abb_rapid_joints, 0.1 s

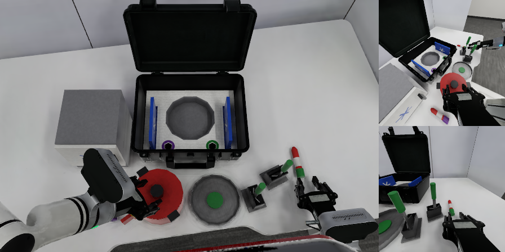R joints -35 129 -98 -58 -29 -29 24, 285 -287 31, 86 -1 -51, -1 -100 0, 35. L joints -9 -93 127 107 -46 -51 21, 281 96 125, 31 -50 -81, -85 -52 0, 49. Camera 107 26 827, 42 -5 -91, -11 -99 0
T_ROB_R: MoveAbsJ [-34.5,129.1,-98.0,-58.0,-29.1,-29.5,24.5], vmax, fine, tool0;
T_ROB_R: g_MoveTo 34.6;
T_ROB_L: MoveAbsJ [-8.7,-93.3,126.6,106.6,-46.2,-50.6,20.7], vmax, fine, tool0;
T_ROB_L: g_MoveTo 49.5;

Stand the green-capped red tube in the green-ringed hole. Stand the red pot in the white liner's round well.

T_ROB_R: MoveAbsJ [-27.8,129.4,-96.7,-52.2,-23.3,-29.3,20.1], vmax, fine, tool0;
T_ROB_R: g_MoveTo 33.5;
T_ROB_L: MoveAbsJ [-10.5,-96.8,127.9,101.0,-45.1,-48.4,22.1], vmax, fine, tool0;
T_ROB_L: g_MoveTo 50.4;
